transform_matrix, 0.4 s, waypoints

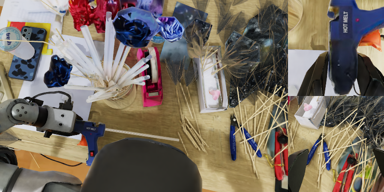R 179 -333 185, 67 45 -58, 54 -84 -3, 82. L 129 212 46, 2 -61 -79, -100 -5 1, 32. Camera 108 21 708, 21 5 -98, 23 -97 0
right matrix: 0.504 0.540 0.674 0.179 0.296 -0.841 0.453 -0.333 0.811 -0.029 -0.584 0.185; gripper: 0.082
left matrix: 0.049 -0.999 0.021 0.129 -0.791 -0.052 -0.609 0.212 0.609 0.013 -0.793 0.046; gripper: 0.032

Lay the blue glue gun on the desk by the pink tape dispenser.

right matrix: 0.503 0.541 0.674 0.179 0.296 -0.840 0.454 -0.333 0.812 -0.029 -0.583 0.185
left matrix: 0.016 -1.000 -0.007 0.120 -0.808 -0.009 -0.590 0.128 0.589 0.015 -0.808 0.044; gripper: 0.016
